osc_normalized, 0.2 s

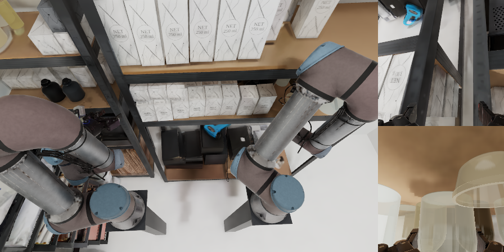R 529 -593 44, 75 -54 -38, 59 81 0, 79. L 388 363 101, 81 -41 -41, 40 91 -12, 87. Camera -147 26 876, 50 0 -86, -4 -100 -2

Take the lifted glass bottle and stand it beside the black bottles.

[-0.012, 0.037, 0.080, 0.002, -0.001, 0.136, -0.37, -0.155, -0.309, -0.038, 0.011, 0.009, -0.398, -1.00]
